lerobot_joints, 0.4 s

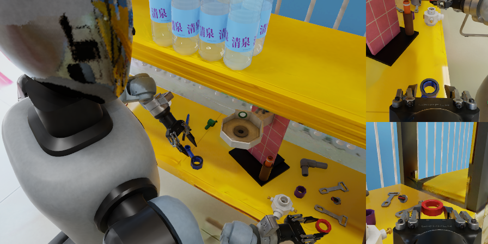R joints -60 60 -7 94 33 11 59, 525 -312 52, 89 -41 -21, -42 -91 1, 44. L joints 64 -37 -20 -108 -14 24 56, 376 165 78, 23 -67 -70, -94 -34 1, 56. Camera -61 -361 924, 42 56 -71, 80 -60 0
{"right_j1.pos": -60.4, "right_j2.pos": 59.6, "right_j3.pos": -7.4, "right_j4.pos": 93.6, "right_j5.pos": 33.2, "right_j6.pos": 10.7, "right_j7.pos": 58.5, "right_grip.pos": 42, "left_j1.pos": 64.3, "left_j2.pos": -37.3, "left_j3.pos": -20.1, "left_j4.pos": -108.0, "left_j5.pos": -13.5, "left_j6.pos": 24.5, "left_j7.pos": 56.1, "left_grip.pos": 54}

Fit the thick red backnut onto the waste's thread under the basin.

{"right_j1.pos": -60.8, "right_j2.pos": 52.2, "right_j3.pos": -4.5, "right_j4.pos": 104.4, "right_j5.pos": 40.6, "right_j6.pos": -5.3, "right_j7.pos": 59.6, "right_grip.pos": 32, "left_j1.pos": 76.6, "left_j2.pos": -39.7, "left_j3.pos": -28.8, "left_j4.pos": -109.1, "left_j5.pos": -16.9, "left_j6.pos": 18.4, "left_j7.pos": 48.9, "left_grip.pos": 48}
